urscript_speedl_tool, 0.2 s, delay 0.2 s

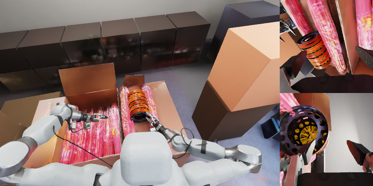R 22 901 567, -64 1 77, -1 -100 1, 72. L -291 883 530, 63 71 31, -77 62 13, 100. Camera 1839, -3 75 66, 100 3 0

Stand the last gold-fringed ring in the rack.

speedl(in_tool([-0.035, 0.026, -0.030, 0.00, 0.00, 0.00]), a=5) # right
rq_move(73) # right
speedl(in_tool([0.000, 0.000, 0.000, 0.00, 0.00, 0.00]), a=5) # left
rq_move(1) # left
